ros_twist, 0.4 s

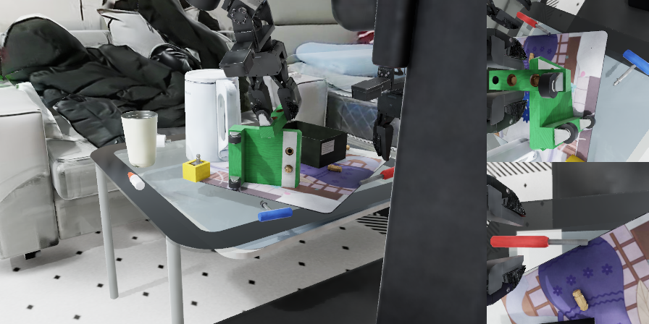R 132 -258 41, -1 -7 -100, 100 -2 0, 47. L 242 -1 158, 9 -39 -92, 83 53 -15, 30. Camera -527 573 387, 80 -50 -33, -53 -85 0

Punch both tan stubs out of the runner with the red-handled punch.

right_twist: {linear: {x: 0.002, y: -0.001, z: -0.034}, angular: {x: -0.01, y: -0.02, z: -0.01}}
right_gripper: {position: 0.048}
left_twist: {linear: {x: 0.000, y: 0.000, z: 0.000}, angular: {x: 0.00, y: 0.00, z: 0.00}}
left_gripper: {position: 0.000}
